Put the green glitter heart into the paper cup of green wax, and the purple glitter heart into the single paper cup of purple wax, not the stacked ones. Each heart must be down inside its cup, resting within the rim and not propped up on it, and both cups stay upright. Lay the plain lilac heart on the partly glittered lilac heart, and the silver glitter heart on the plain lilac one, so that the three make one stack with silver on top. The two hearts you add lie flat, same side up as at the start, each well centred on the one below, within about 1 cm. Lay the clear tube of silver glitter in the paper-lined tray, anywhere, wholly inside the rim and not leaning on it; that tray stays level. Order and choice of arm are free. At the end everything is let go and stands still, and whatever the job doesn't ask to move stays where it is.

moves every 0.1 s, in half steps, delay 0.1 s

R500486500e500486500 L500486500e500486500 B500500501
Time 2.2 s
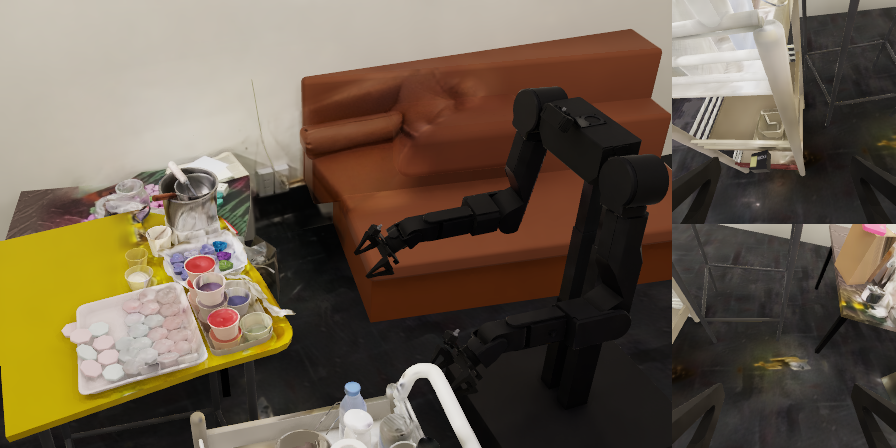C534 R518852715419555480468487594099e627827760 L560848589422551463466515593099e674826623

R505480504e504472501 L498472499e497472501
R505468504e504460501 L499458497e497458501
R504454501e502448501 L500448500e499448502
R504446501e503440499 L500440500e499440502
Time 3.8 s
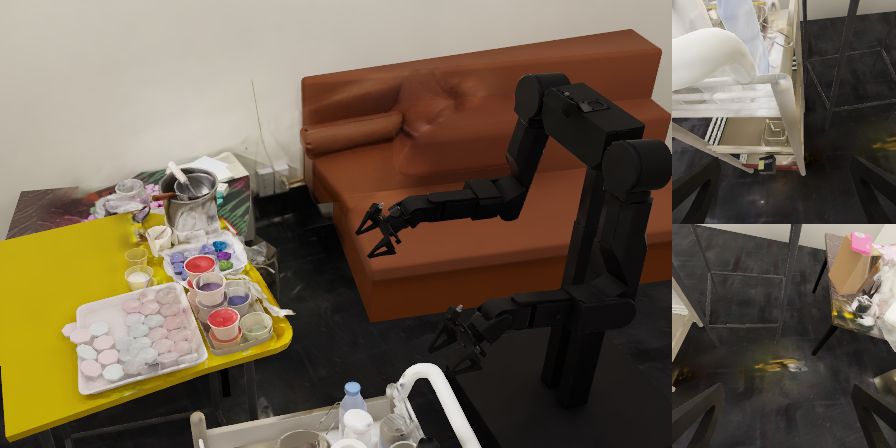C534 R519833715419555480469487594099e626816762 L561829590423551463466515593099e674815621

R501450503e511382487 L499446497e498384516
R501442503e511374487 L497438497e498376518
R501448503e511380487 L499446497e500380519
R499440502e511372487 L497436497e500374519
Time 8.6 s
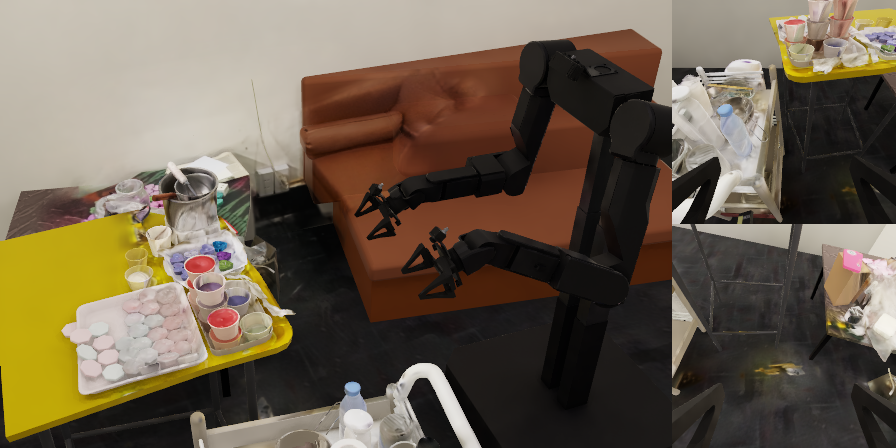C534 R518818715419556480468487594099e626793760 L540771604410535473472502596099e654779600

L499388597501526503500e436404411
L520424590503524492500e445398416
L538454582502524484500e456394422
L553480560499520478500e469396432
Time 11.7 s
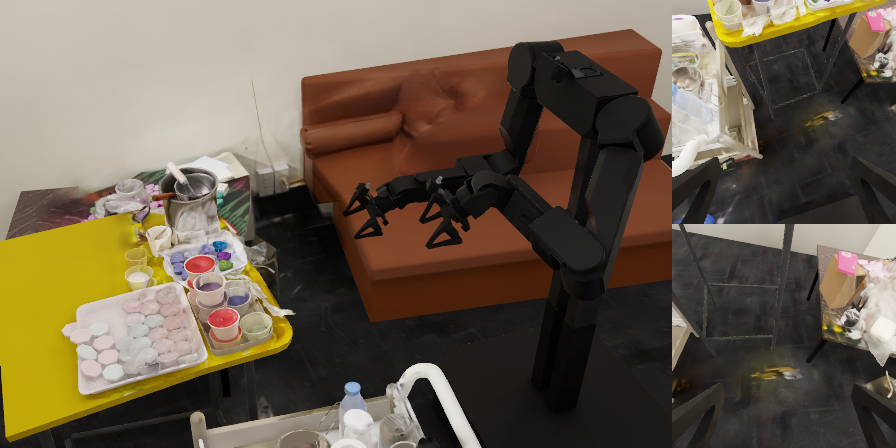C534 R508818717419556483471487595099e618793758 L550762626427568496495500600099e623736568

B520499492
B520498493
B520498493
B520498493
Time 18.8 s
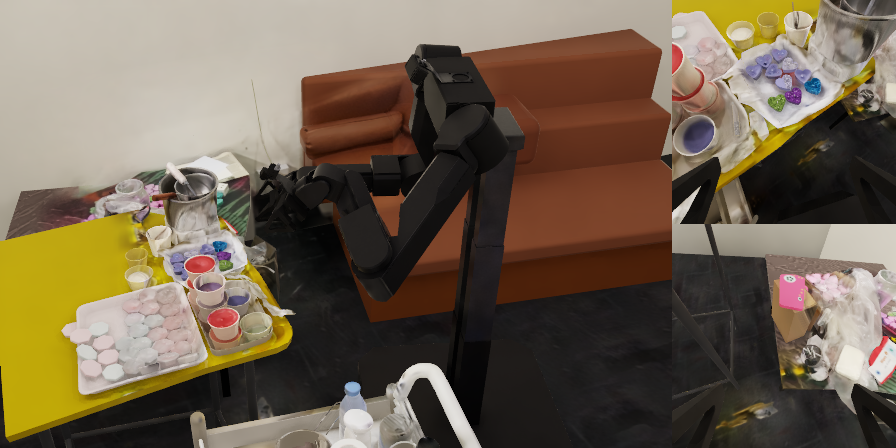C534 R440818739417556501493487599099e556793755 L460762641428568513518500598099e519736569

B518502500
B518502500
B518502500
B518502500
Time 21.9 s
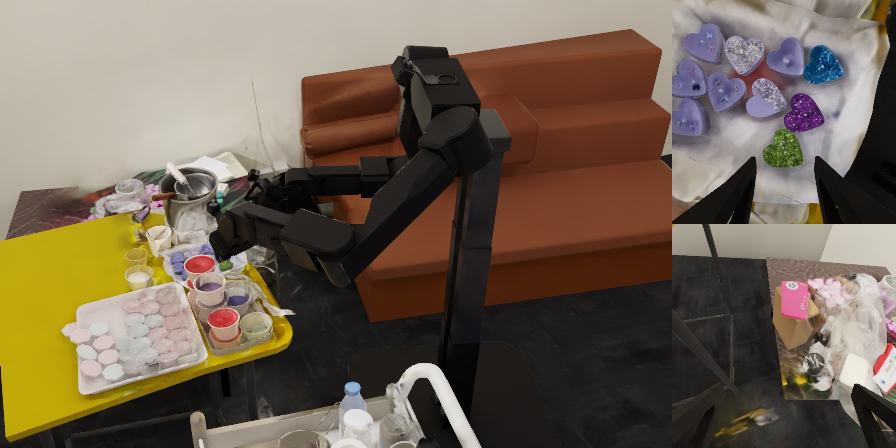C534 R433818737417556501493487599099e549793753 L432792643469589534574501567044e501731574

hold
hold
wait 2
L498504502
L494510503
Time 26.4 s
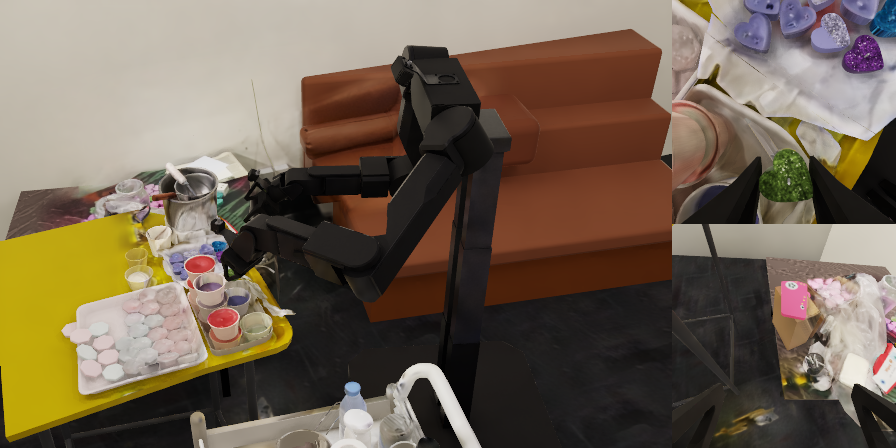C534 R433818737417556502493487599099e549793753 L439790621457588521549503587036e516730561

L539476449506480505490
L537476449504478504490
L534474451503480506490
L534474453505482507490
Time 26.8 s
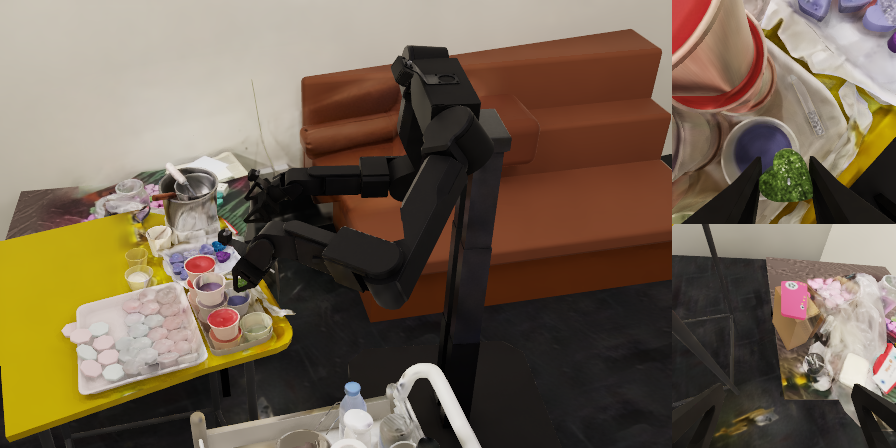C534 R433818737417556502493487599099e549793753 L445788608451586514533503594036e526728554

L535474447504478504490
L535474447504478504490
L534474451503480506490
L535476447501480506490
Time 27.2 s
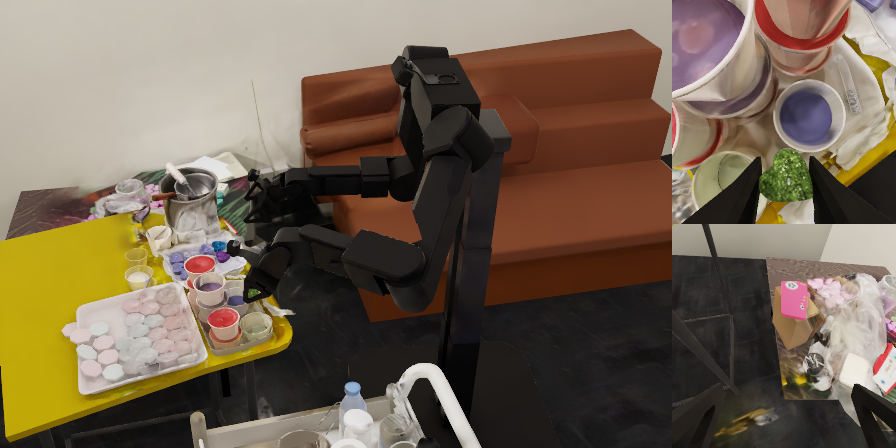C534 R433818737417556502493487599099e549793753 L452785595447585506514502599036e536725548

L532478453504482504490
L518480475504490504490
L514484481502492504490
L516486479504490504490
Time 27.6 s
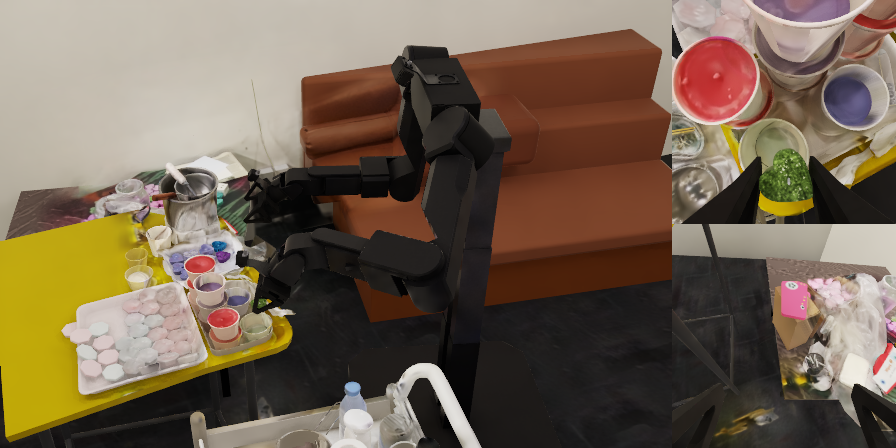C534 R433818737417556501493487599099e549793753 L456784587446584500503501600036e543723545

L516488481502492502490
L507490491
L498496504502500504490
L495504506
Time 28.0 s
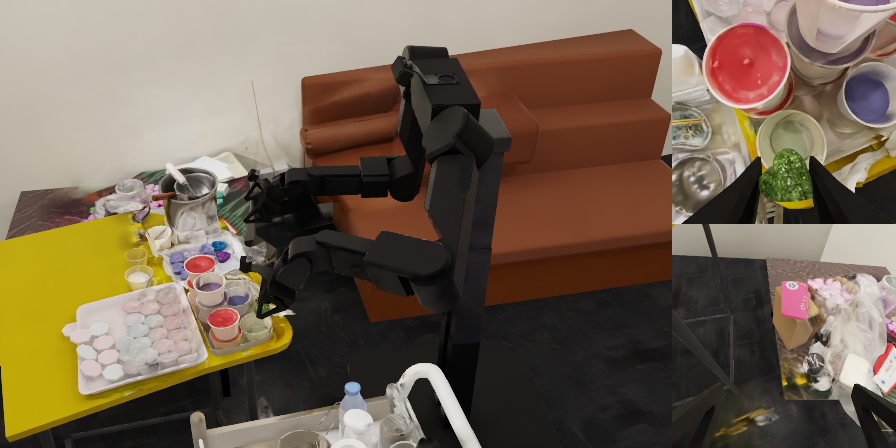C534 R433818737417556501493487599099e549793753 L458784583445583497497502600036e545722545

L495510508
L493508507
L493510509
L493510511
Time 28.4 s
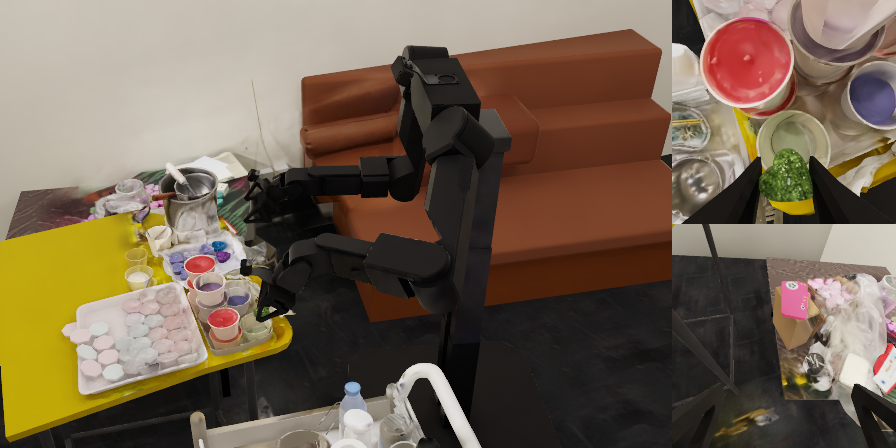C534 R433818737417556501493487599099e549793753 L457787583445583497497501600036e545723545

L491510509
L491510507
L493504507
L497498506
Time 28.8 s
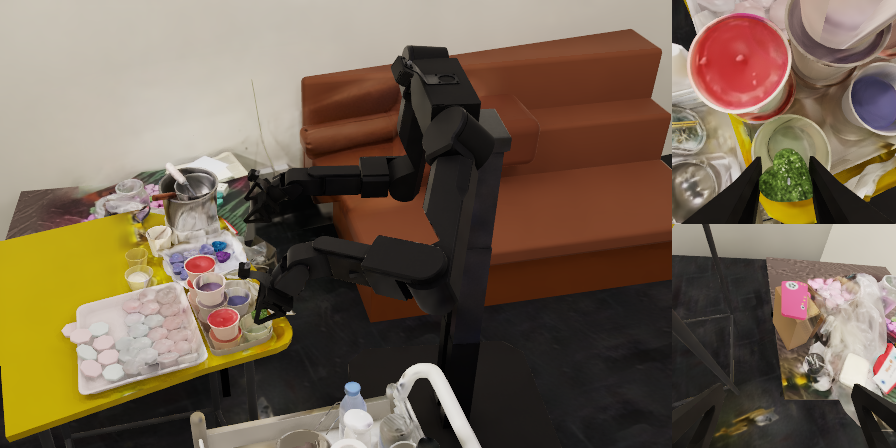C534 R433818737417556501493487599099e549793753 L456789583444583497496501600036e544724546

L497494508
L497494508
L497494508
L497494508
L497496508
L497496508
L499498506
hold
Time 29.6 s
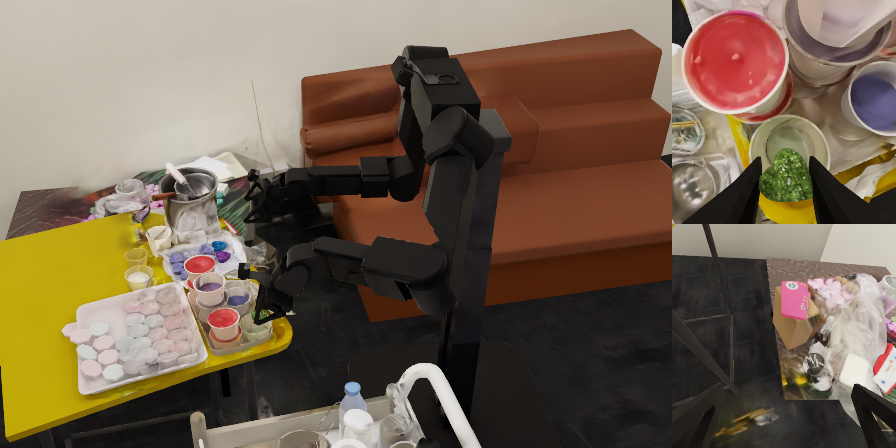C534 R433818737417556501493487599099e549793753 L456789583444583498497501600036e543725546

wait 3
L496500500
L492506501
L486508501
L486510499
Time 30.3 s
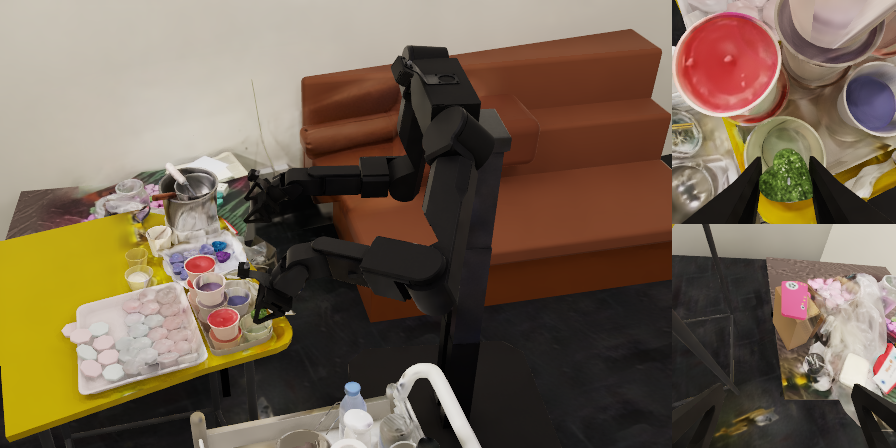C534 R433818737417556501493487599099e549793753 L455790585444583499498500600036e543726546

L487510493
L489510491
L491512491
L495514492
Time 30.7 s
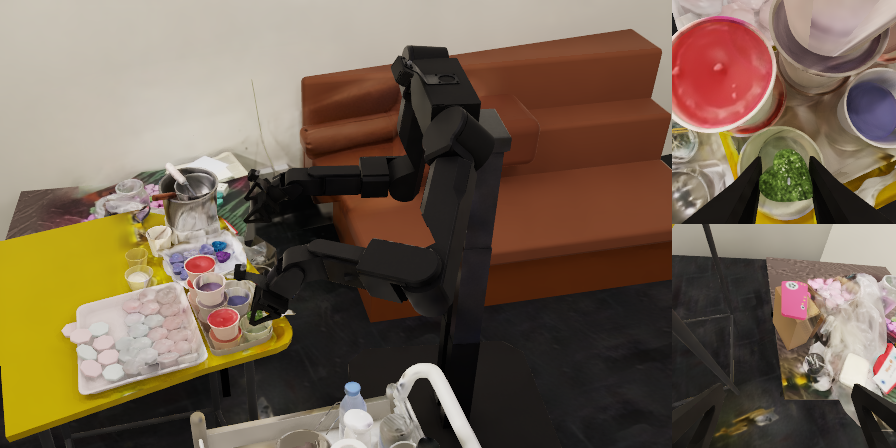C534 R433818737417556501493487599099e549793753 L453791585443582499498500600036e541727547

L499516494
L501512494500496498514
L501506494500496498505
L500504496
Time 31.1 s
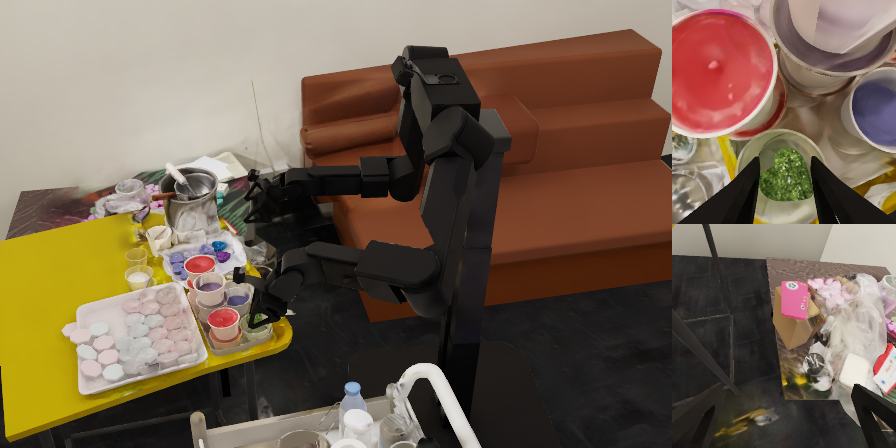C534 R433818737417556501493487599099e549793753 L453793585443582499497500600044e541728547

L500504496
L500502496
L500502496
hold
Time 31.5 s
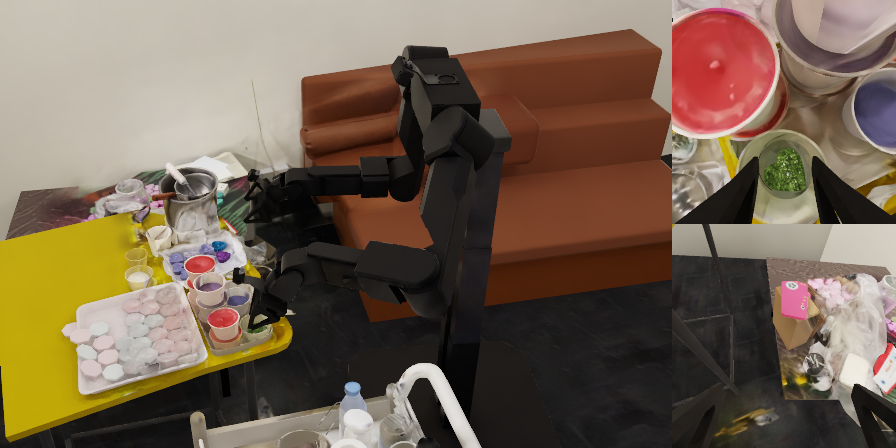C534 R433818737417556501493487599099e549793753 L453793584444583498497500600040e541728547

hold
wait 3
L500486498
L500472496
L498456498
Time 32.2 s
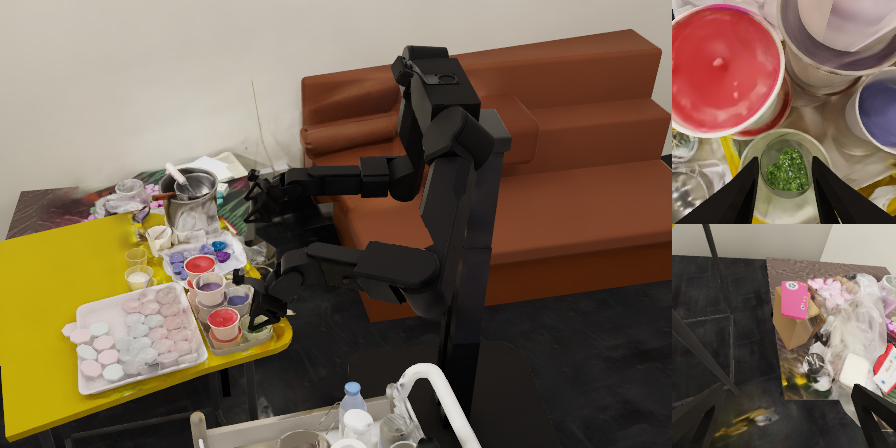C534 R433818737417556501493487599099e549793753 L453794584445584498496500600040e541728547

L498444500
L495450506
L493462511
L484474547500504500500
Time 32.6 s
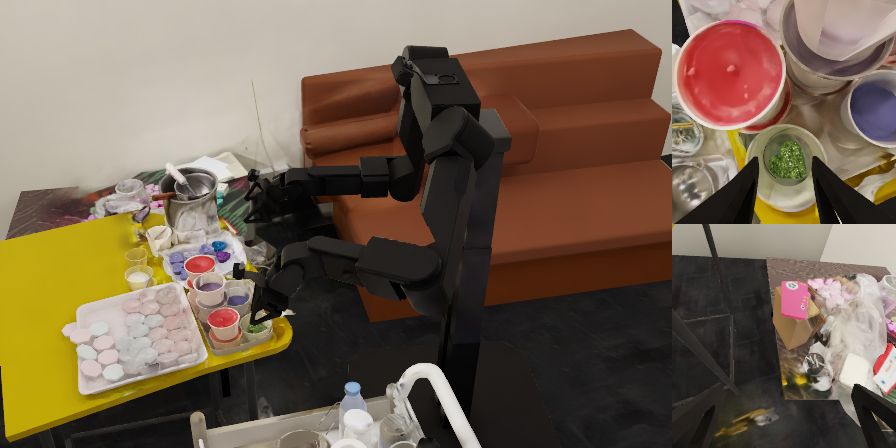C534 R433818737417556501493487599099e549793753 L454789584446584497496501600040e539727548

L473476580
L459478621504506502510
L464488633504508496510
L462484627502508498506
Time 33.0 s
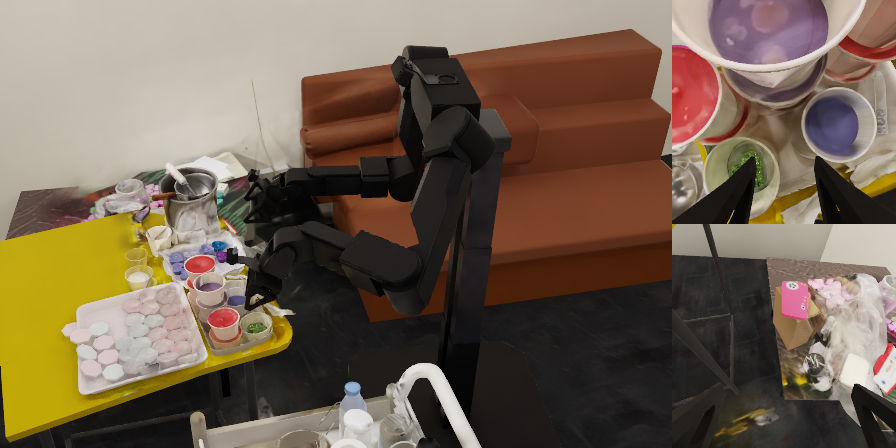C534 R433818737417556501493487599099e549793753 L449787601449586496494501600049e528731554

L459480619502506500500
L461484617502504498500
L460486611500502498500
L458486609500502498494
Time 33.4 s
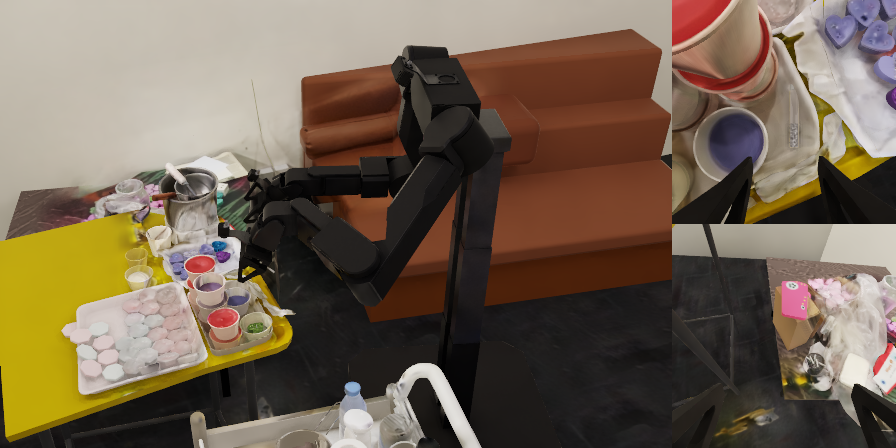C534 R433818737417556501493487599099e549793753 L442786625452588498496500600049e510736569

L458488607498502498494
L459488601498502498500
L459488597498502498500
L466494561
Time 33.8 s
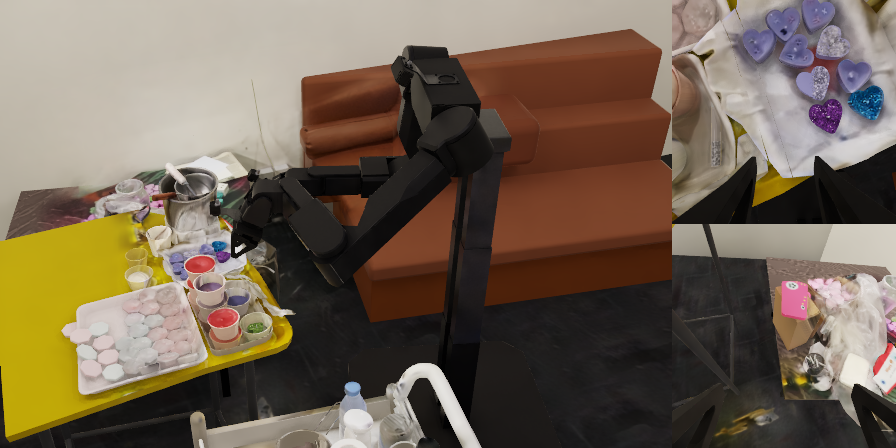C534 R433818737417556501493487599099e549793753 L436786647455589499498500600043e496737585

L473502530
L480520504
L478532498
L488536503
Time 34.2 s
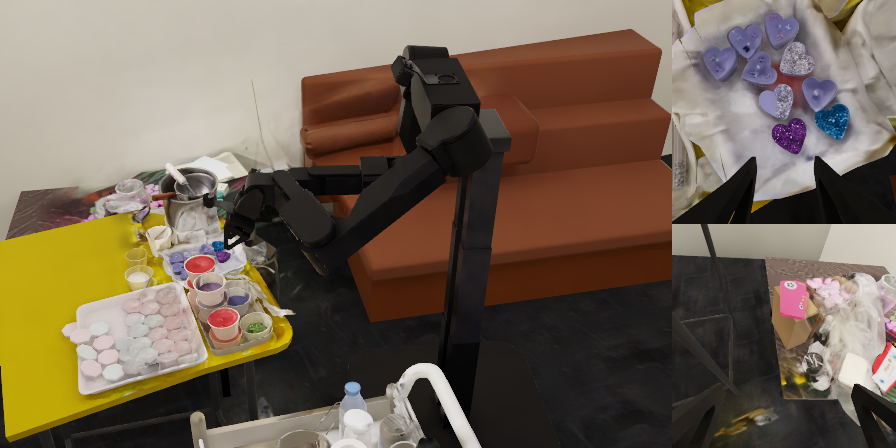C534 R433818738417556502494487599099e549793753 L431790652454589498498501600043e492739593

L492532503
L492510499
L494498498
L496494502
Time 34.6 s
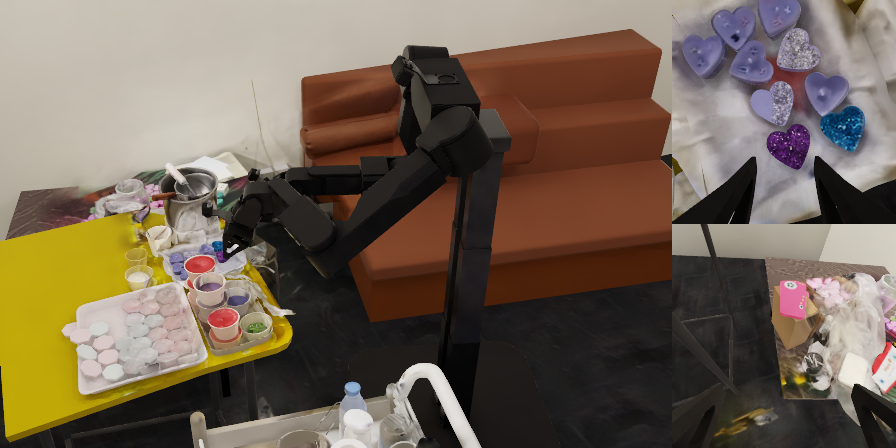C534 R433818738417556502494487599099e549793753 L431795652455589498498502600043e492742594

L496494502
L496494502
L496492502
L498494502
L498496500
L498496500
L498496500
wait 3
L496502500
L492508501
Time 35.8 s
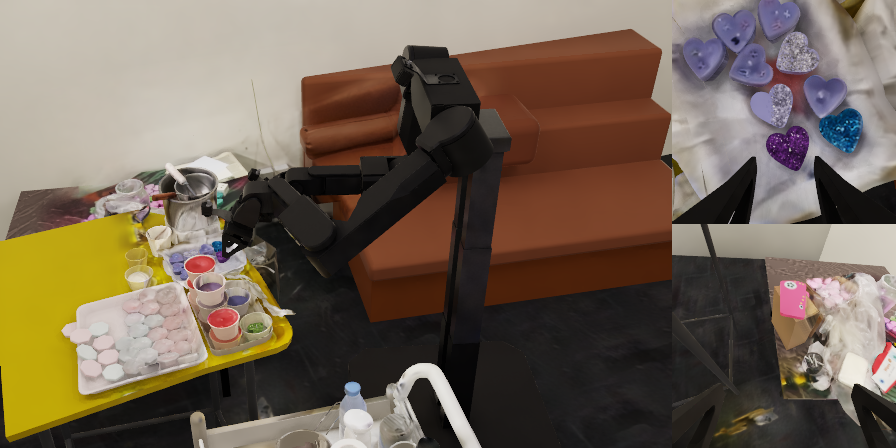C534 R433818738417556502494487599099e549793753 L430794652454589498498501600043e492742595

L490510501
L492514501500498498500
L498512500
L500516498
